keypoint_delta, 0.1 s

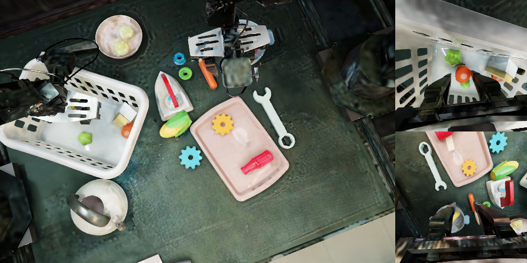R 64 597 251, 9 96 -25, -99 5 -15, 45. L -279 660 162, 0 99 13, 100 1 -5, 47. Camera 701, 0 98 19, 100 0 0

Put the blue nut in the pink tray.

R465496521494504500483501510 L500500500504500500495500500
